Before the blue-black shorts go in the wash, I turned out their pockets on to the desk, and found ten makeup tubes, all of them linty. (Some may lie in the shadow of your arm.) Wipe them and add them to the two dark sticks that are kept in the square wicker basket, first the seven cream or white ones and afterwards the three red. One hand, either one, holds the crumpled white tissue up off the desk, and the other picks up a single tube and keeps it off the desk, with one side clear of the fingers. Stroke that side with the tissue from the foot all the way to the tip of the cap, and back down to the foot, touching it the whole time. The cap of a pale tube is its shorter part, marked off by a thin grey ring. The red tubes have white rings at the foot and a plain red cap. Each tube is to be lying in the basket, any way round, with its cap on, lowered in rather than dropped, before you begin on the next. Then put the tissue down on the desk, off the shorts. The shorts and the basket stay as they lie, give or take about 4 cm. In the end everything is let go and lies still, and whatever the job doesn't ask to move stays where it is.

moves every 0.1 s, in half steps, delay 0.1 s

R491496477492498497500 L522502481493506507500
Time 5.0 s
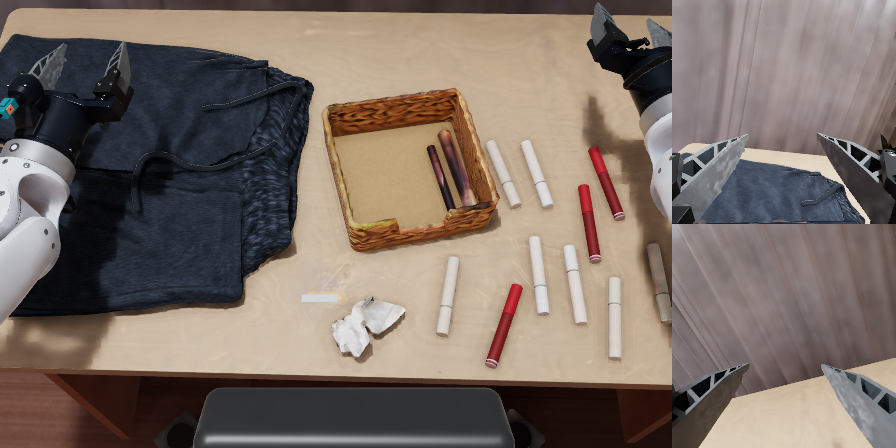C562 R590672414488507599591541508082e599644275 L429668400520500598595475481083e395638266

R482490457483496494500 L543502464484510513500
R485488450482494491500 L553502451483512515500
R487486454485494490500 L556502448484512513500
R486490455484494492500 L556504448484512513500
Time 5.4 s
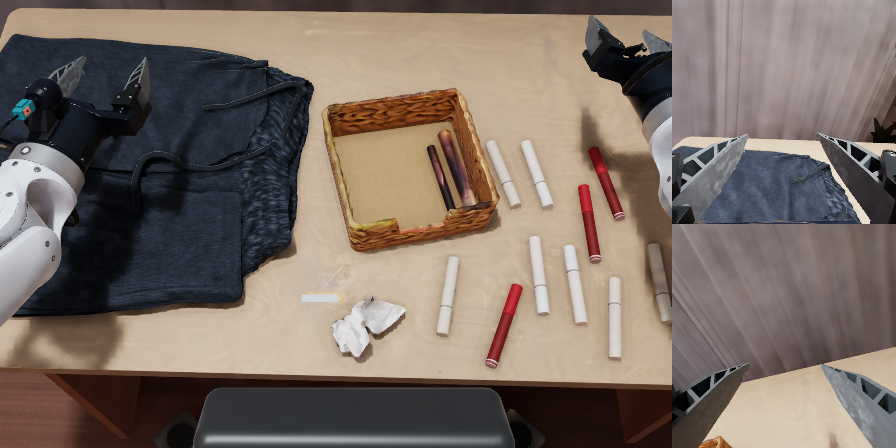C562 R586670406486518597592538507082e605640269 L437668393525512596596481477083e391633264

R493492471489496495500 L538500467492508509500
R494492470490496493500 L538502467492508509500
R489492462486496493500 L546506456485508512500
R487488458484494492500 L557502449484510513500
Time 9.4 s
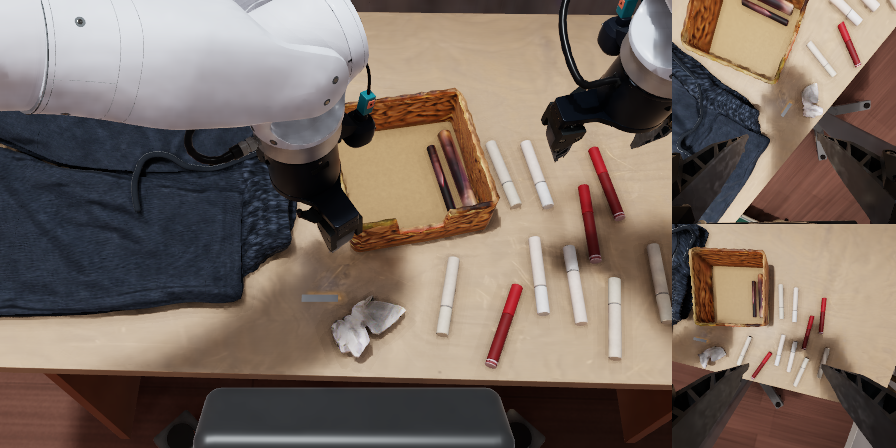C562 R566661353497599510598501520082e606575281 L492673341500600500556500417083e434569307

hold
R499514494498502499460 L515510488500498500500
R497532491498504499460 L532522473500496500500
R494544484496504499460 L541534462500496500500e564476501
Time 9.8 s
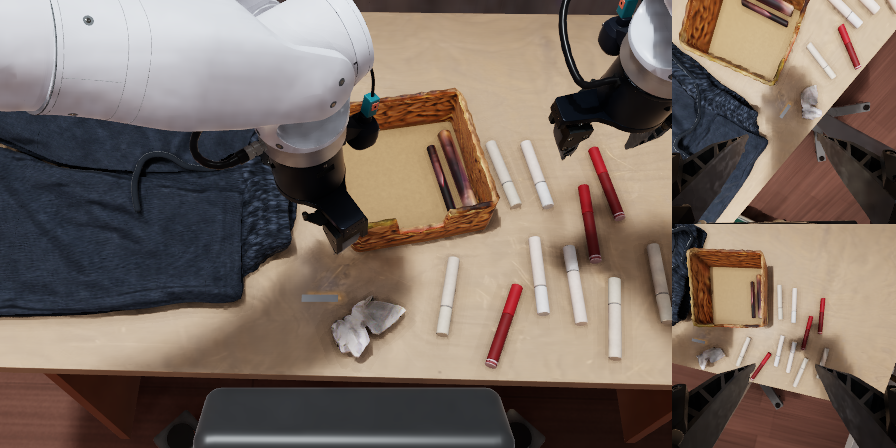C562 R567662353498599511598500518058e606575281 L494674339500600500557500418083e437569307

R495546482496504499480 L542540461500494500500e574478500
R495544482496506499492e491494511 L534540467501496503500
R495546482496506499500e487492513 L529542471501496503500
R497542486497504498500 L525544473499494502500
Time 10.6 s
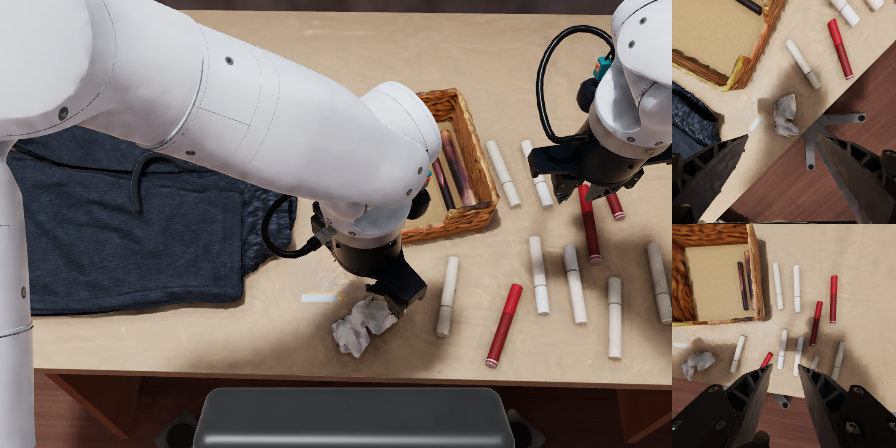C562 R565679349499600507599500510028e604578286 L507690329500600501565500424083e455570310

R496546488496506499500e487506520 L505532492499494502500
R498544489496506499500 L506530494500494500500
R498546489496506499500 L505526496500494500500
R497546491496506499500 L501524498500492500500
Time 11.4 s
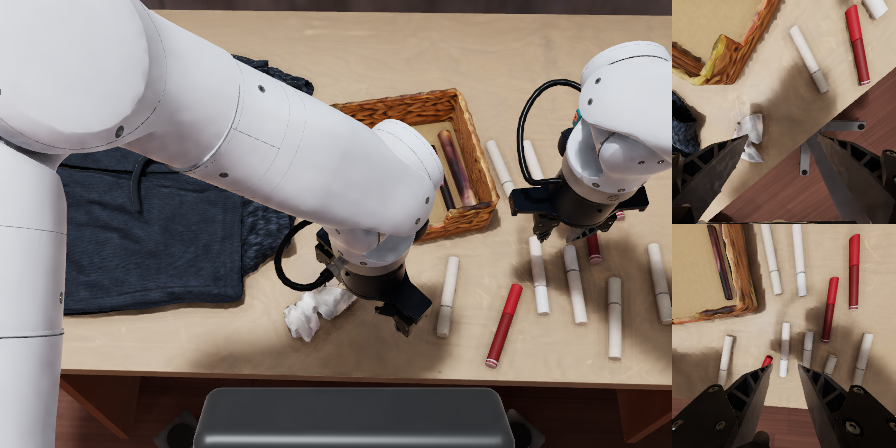C562 R564695346500600503600500503028e600583292 L508700327500600501571501430083e459576312

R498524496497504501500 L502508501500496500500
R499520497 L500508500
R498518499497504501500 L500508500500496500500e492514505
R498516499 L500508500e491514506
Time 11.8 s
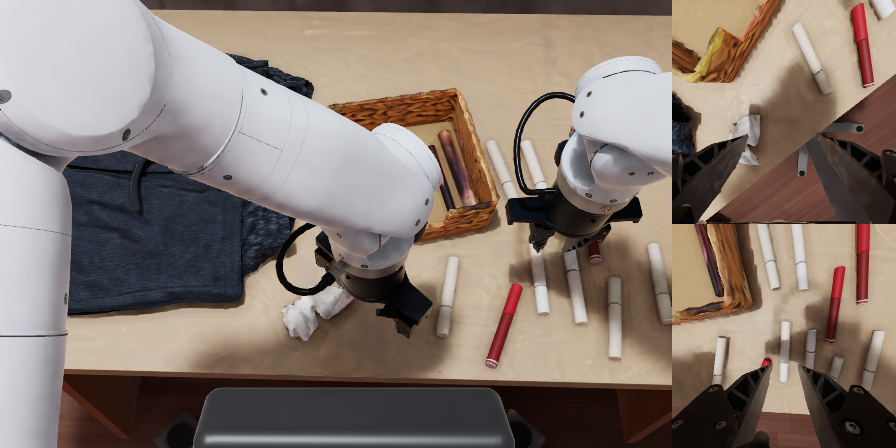C562 R564700345500600501600500500028e599586294 L508702327499600500573501432083e459578313

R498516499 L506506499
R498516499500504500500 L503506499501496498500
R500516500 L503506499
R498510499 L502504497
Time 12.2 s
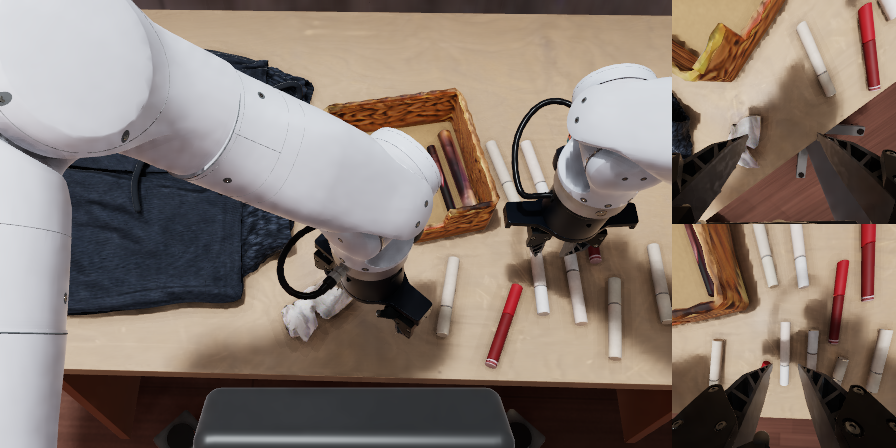C562 R564703345500600501600500498028e598587296 L508703328500600501575501434083e459580314

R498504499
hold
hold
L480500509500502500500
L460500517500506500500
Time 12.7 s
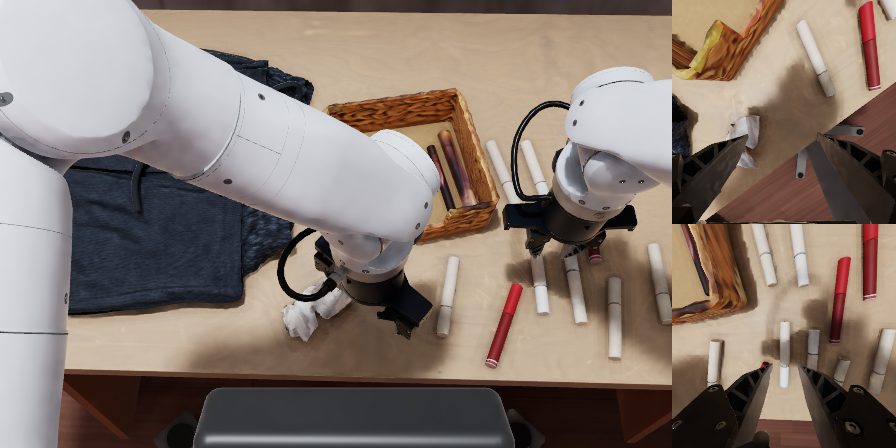C562 R564704345500600500600500498028e598587296 L508704327500600501575501434083e459580314

L449498519499506502500
L456498516497506501500
L465498513498506499500
L478498507
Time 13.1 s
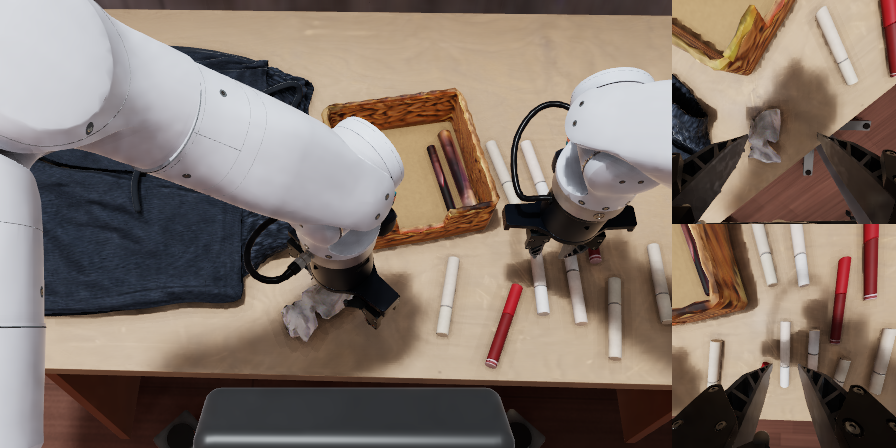C562 R564704345500600501600500498028e598588296 L499704331500600500571501430083e453579314

L482498505500502500500
L482500505500506500500
L482500505
L485498505500504500500
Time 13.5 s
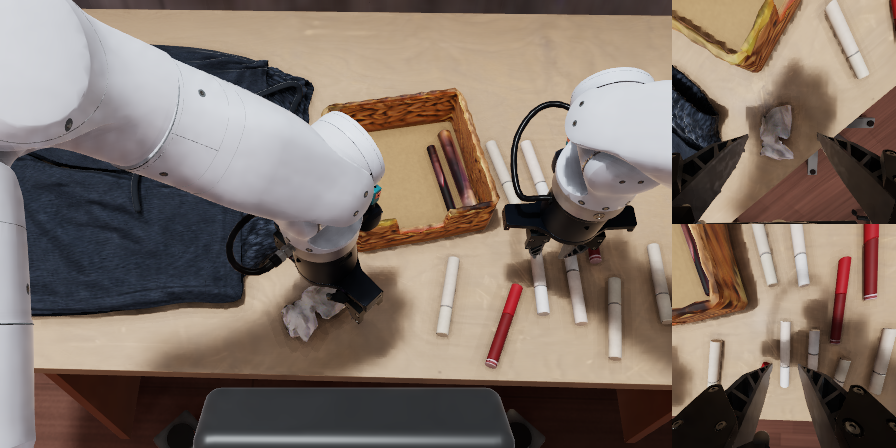C562 R564704345500600501600500498028e598588296 L496704333500600501569501428083e450579314

L489498502
L489500502497502501500e486504500
L488500504497504501500
L490498505499504497500
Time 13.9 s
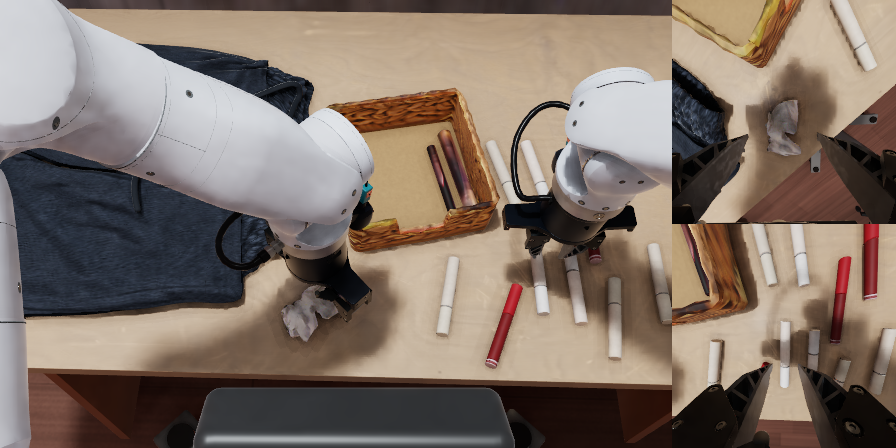C562 R564704345500600501600500498028e598588296 L493704334499600500567501426083e448579313

L494498501
hold
hold
hold
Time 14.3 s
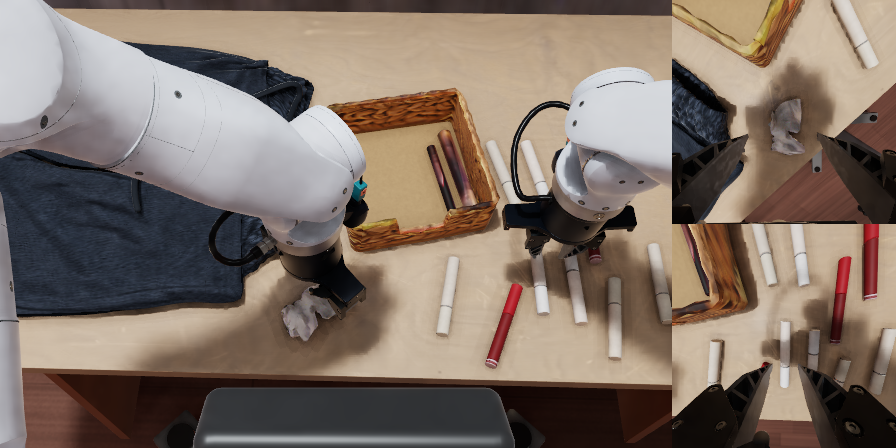C562 R564704345500600501600500498028e598588296 L492704334500600500566500425083e446580314

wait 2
L504516498500498500500
L506534494500494500500
L503542492499490502485
L501538496499488502485
L500530500502490501492
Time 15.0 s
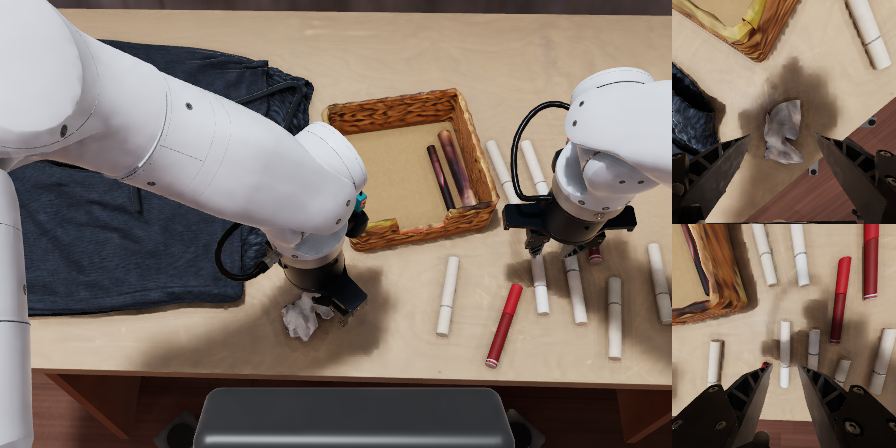C562 R564704345500600501600500498028e598588296 L493709333500600500570500429072e448584315

L500526500502492501500
L500514500499496502460
L500506500499500502460
L501502503500500500460
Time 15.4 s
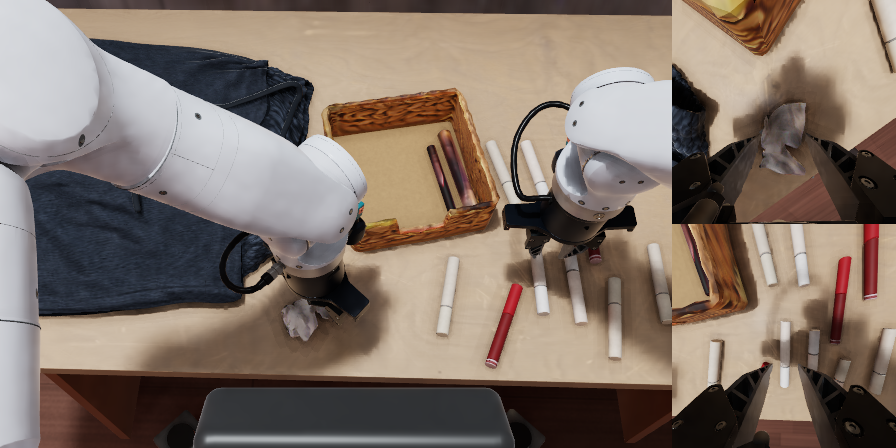C562 R564704345500600501600500498028e598588296 L493713333500600500573500432046e449587316

L500502500500500500461
L500500500500500500461
L500500500500500500461
L500480500
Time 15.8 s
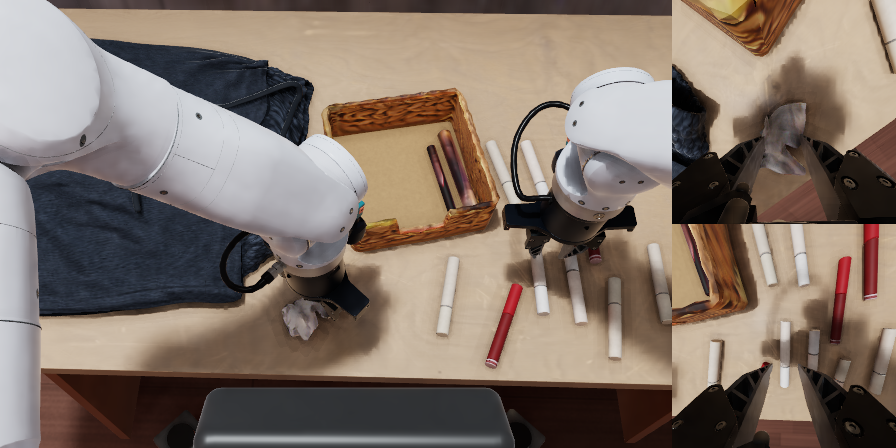C562 R564704345500600501600500498028e598588296 L493713333500600500573500432039e448586315

L500460500
L503446502498494489490
L505444503495490478490
L502444504491486470490e413484479
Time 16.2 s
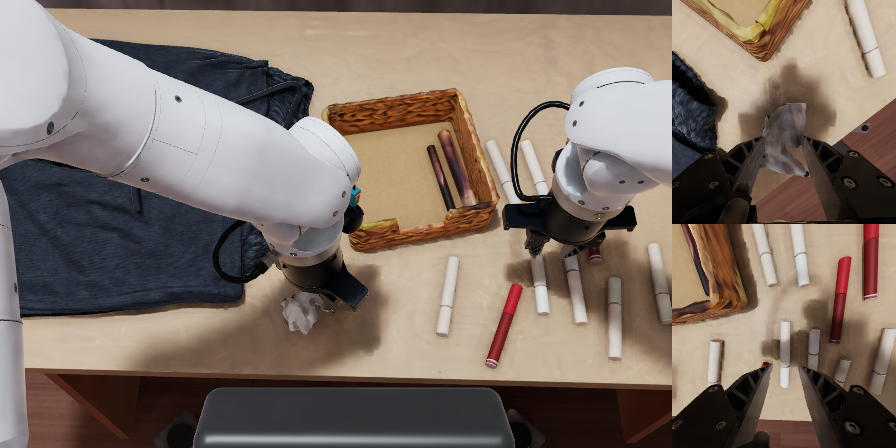C562 R564704345500600501600500498028e598588296 L493706333505600498575495434039e444582314

L503444502490484467490e407492475
L499444504490482465490
L499444504490482465490
L497444508490482465490
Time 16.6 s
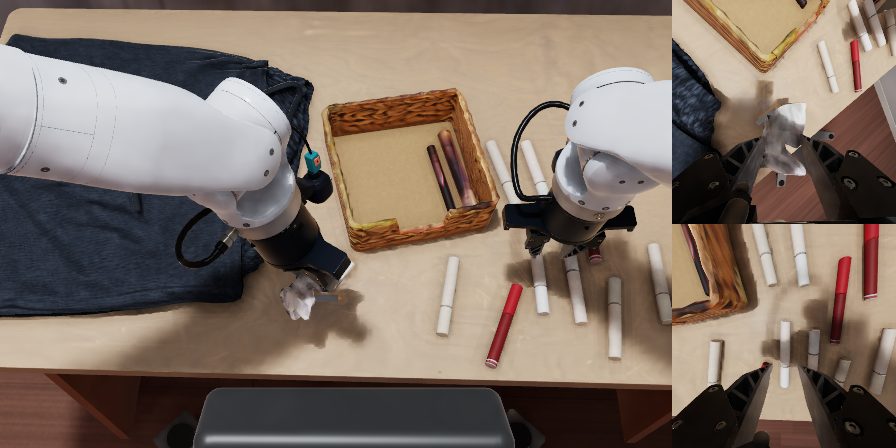C562 R564704345500600501600500498028e598588296 L493697333526596493578475442039e428580309

L497444508490482465490
L496444509490482467490
L496444509490484467490
L495444511490484465490
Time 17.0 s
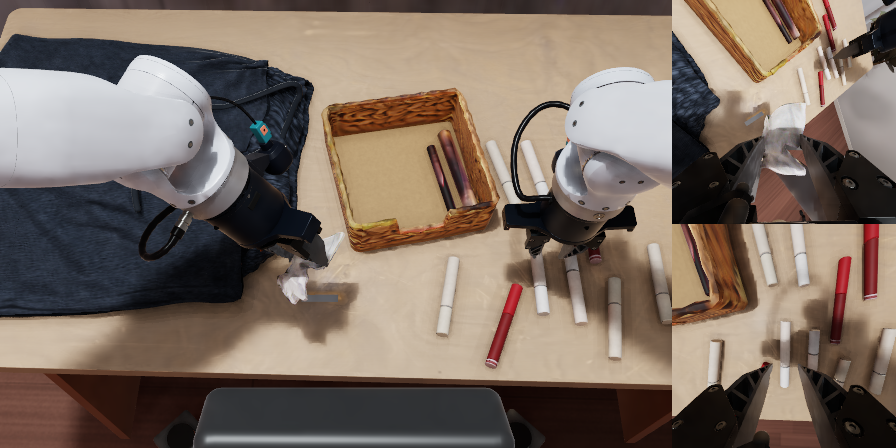C562 R564704345500600501600500498028e598588296 L493684334553584490574449457039e413581301

L493446514490482465490
L491448518490480467490
L490448515490482467490
L489446517490482465490
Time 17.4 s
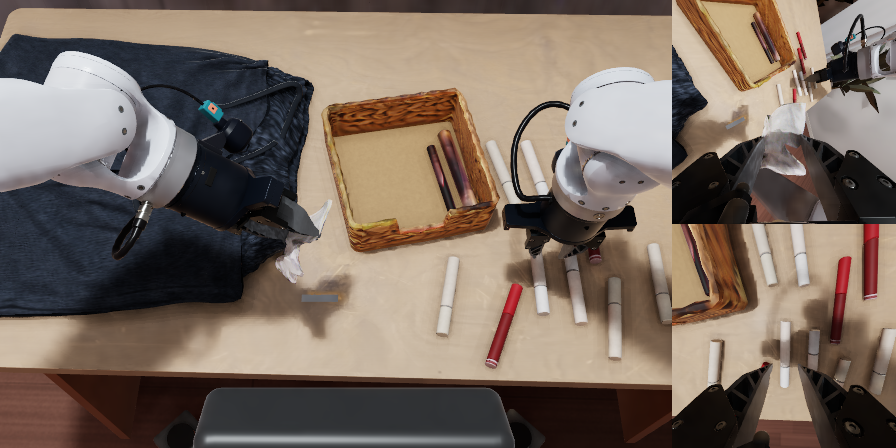C562 R564704345500600501600500498028e598588296 L492673336573568492563428470039e403585294

L489448517489482466490
L488450518490482467490
L488448518491482466490
L486452517489482466490
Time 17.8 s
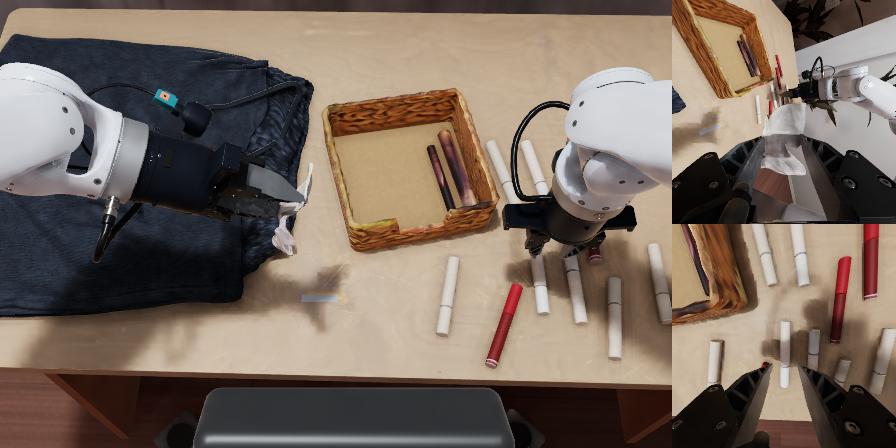C562 R564704345500600501600500498028e598588296 L490662339588547497546413483039e397589288

L486454517489484466490
L487458516490484467490
L488464514490482467490
L490468512491484470490
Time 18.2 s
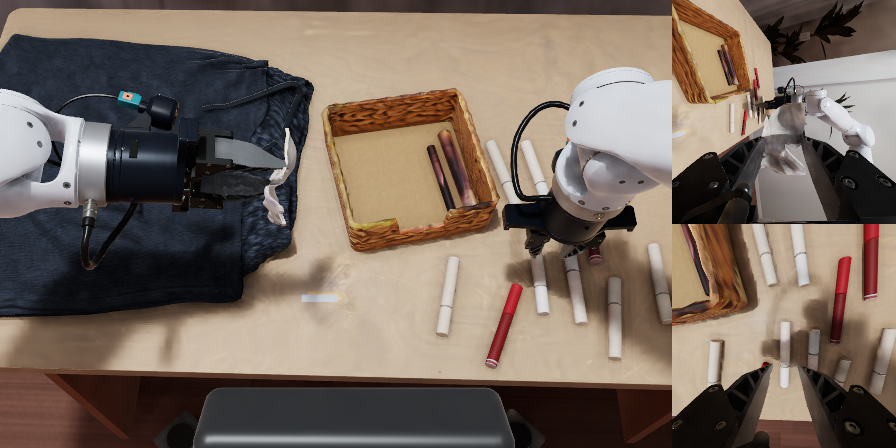C562 R564704345500600501600500498028e598588296 L488653342597523506524403495039e393593284

L491472511491486473490
L495482508495492485490
L498496503
L501496503
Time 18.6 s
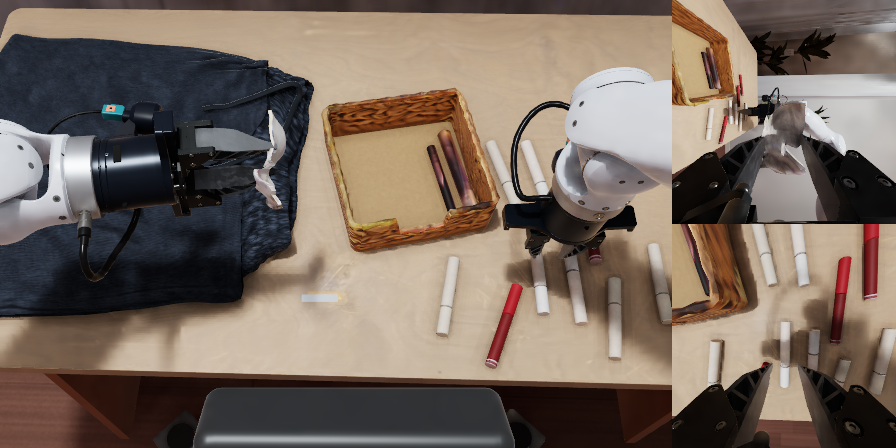C562 R564704345500600501600500498028e598588296 L487648344599509512509400501039e392596283

hold
hold
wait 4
R500506500
R500512500
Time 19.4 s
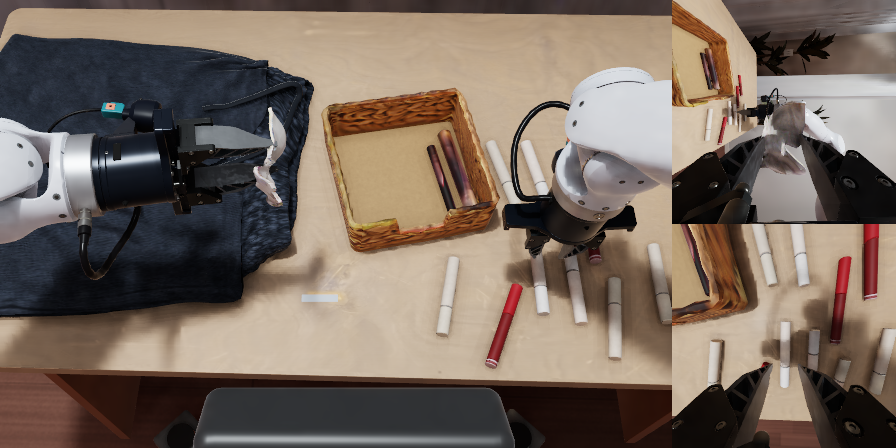C562 R564704345500600501600500498028e598588296 L487648344599509512509400501039e392596283

R501512498
R501512498
R500514500
R500512500
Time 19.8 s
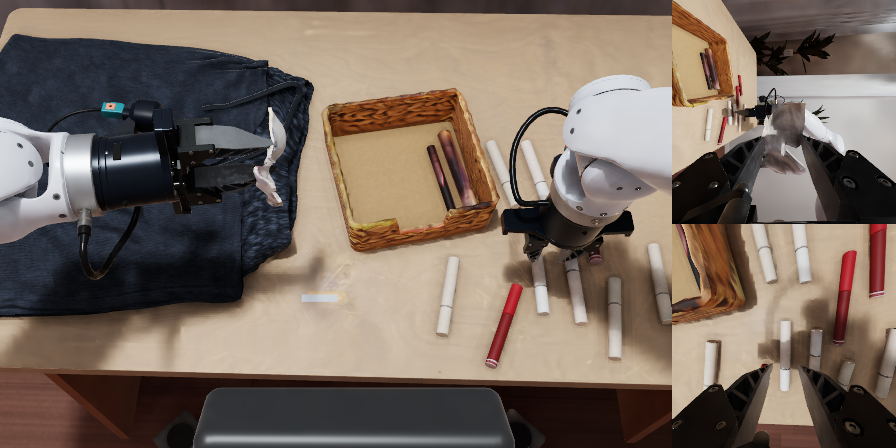C562 R564707344500600501600500498028e598589297 L487648344599509512509400501039e392596283

R500512500
R500512500
R501510498
R501512498
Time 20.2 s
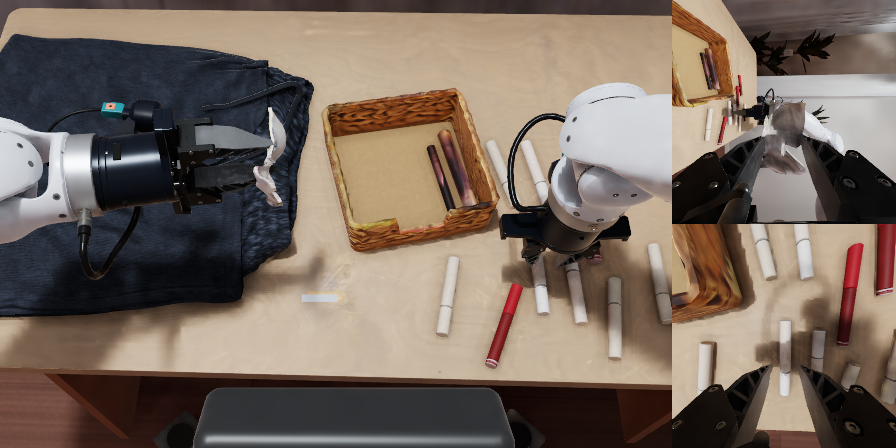C562 R564709344500600500600500498028e597590297 L487648344599509512509400501039e392596283

R500514500498502499500
R500512500
R500512500
R501514498
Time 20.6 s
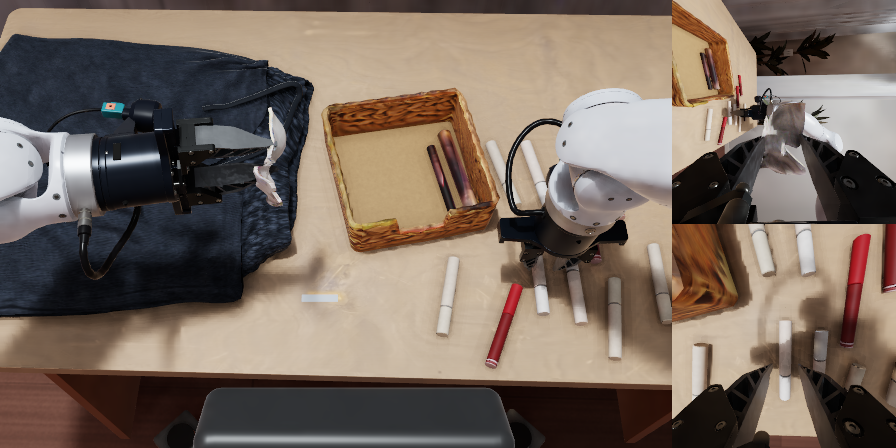C562 R564711344500600500600500497028e596592298 L487648344599509512509400501039e392596283

R501512498
R502510501
R502510501
R500510500
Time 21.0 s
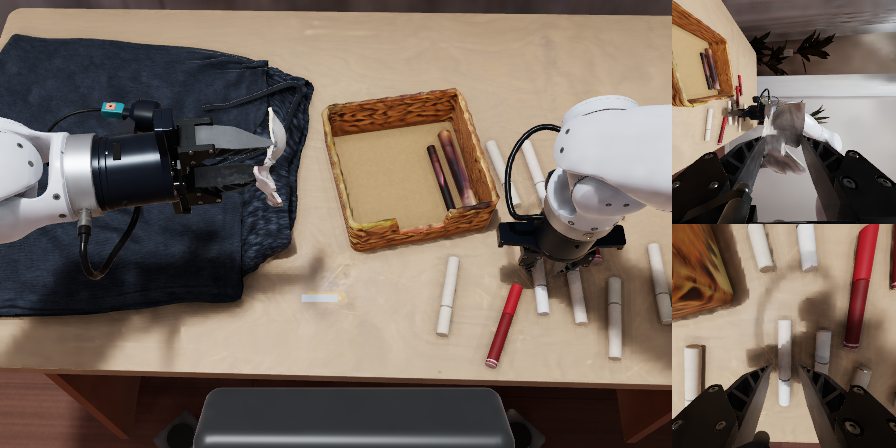C562 R564714344500600500600500497028e596593299 L487648344599509512509400501039e392596283

R500510500
R499510502
R499510502
R500510500
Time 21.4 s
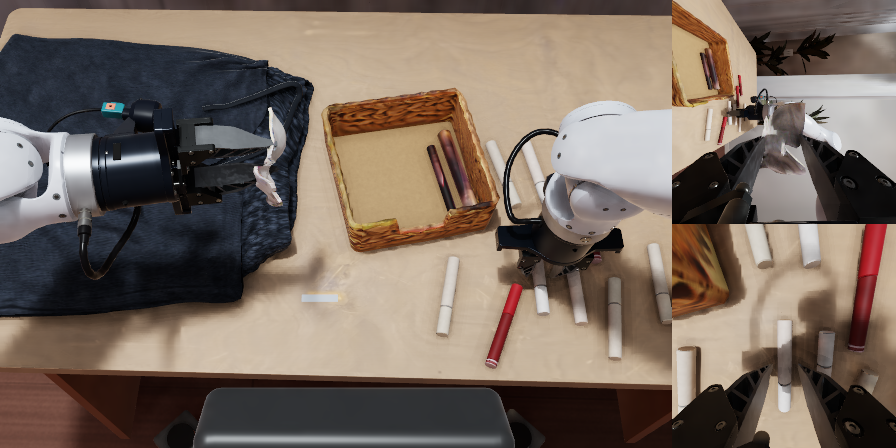C562 R564716344500600500600500497028e595594300 L487648344599509512509400501039e392596283

R502510501
R502512501
R500500500
R500500500
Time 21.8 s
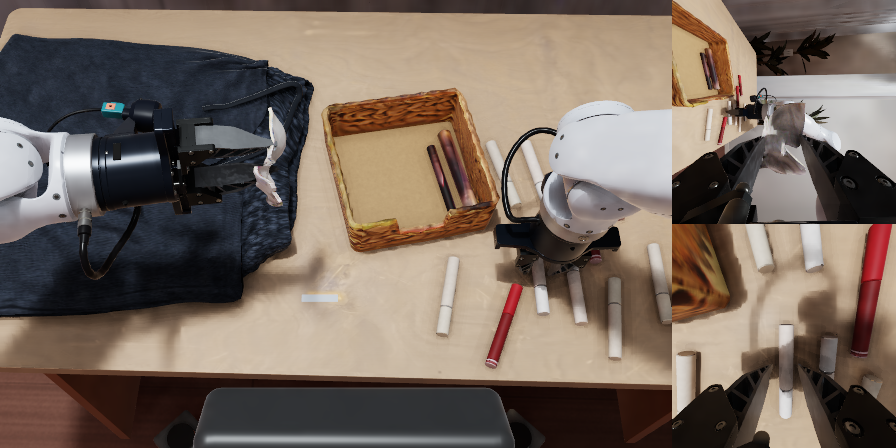C562 R563716345500600500600500497028e595595300 L487648344599509512509400501039e392596283

R503504499
hold
hold
hold
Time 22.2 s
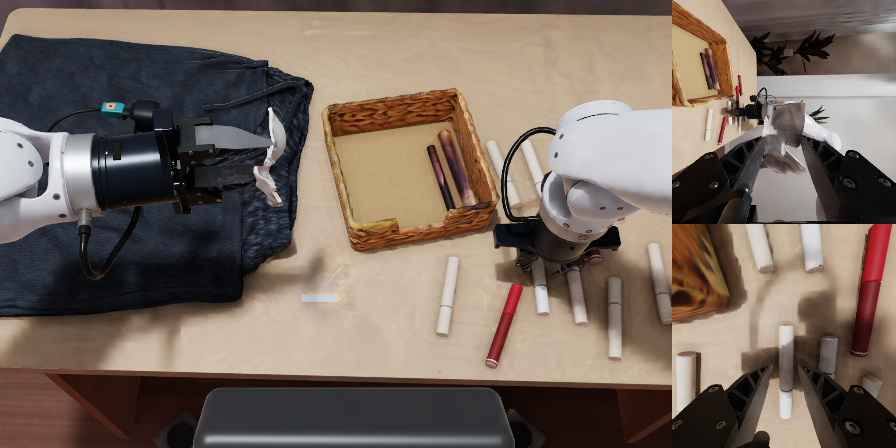C562 R563716345500600500600500497028e595595300 L487648344599509512509400501039e392596283

R502496494
R501492491
R502494494
R503496499
R503498499502500501472
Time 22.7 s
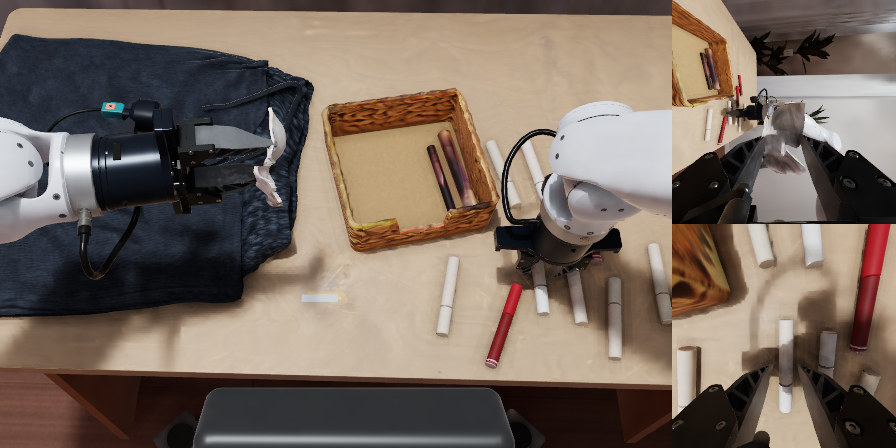C562 R563715344500600500600500497028e595594300 L487648344599509512509400501039e392596283

R500498500502500501472
R500498500502500501486
R502498501500500500487
R502500501500500500487
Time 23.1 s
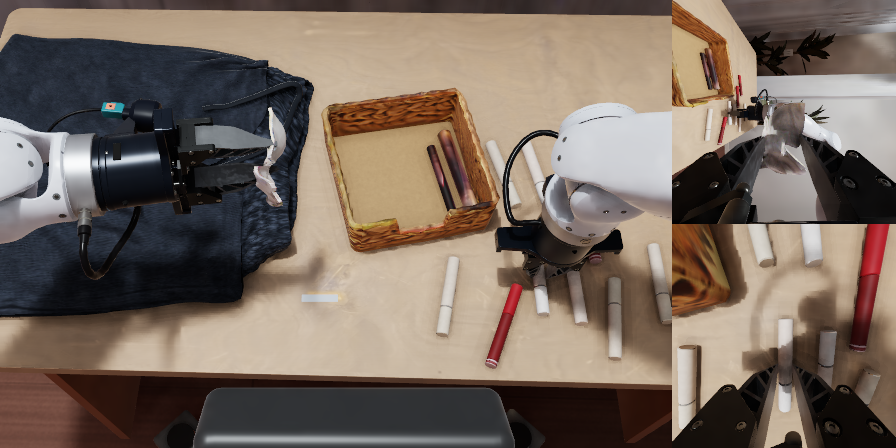C562 R564715343500600500600500497014e597594298 L487648344599509512509400501039e392596283

R499474502507492507490
R499450502515486514490
R492438502517482521490
R484440502518480524490
R473442501521480523490
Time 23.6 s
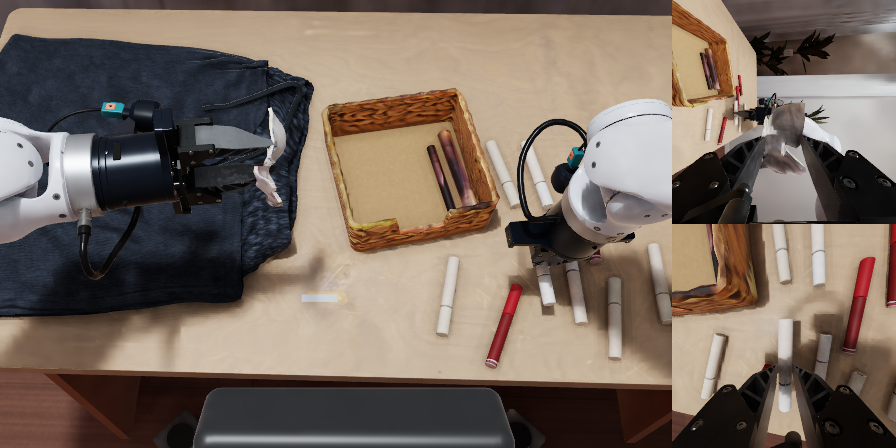C562 R562708344491599508599509508014e602590292 L487648344599509512509400501039e392596283

R467446500521480523490
R460450500520480525490
R457454503521480523490
R455458504521478523490
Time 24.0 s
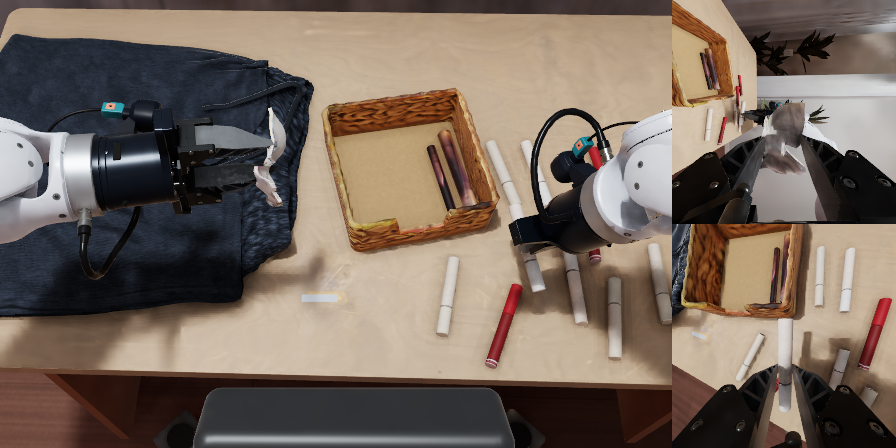C562 R554696344470593520593524529014e611589280 L487648344599509512509400501039e392596283

R451458502519478522490
R451462502519480522490e518518473
R448462502521478523490e514520478
R448468499520478525490
